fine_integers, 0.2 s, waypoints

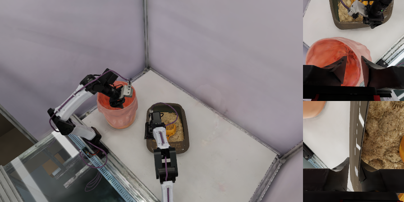R 255 86 54, 4 51 -86, 71 -62 -33, 23. L 226 245 298, 49 -42 -77, -77 -62 -15, 42. Camera -155 -346 1200, 44 42 -79, 69 -72 0
25473,8613,5371,-24502,-10071,-3274,2282,22631,24493,29774,25005,-12831,9945,4212

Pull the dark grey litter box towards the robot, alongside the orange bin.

20062,7202,5477,-24521,-10345,-2664,1750,23198,24396,29848,24505,-15279,9197,4298
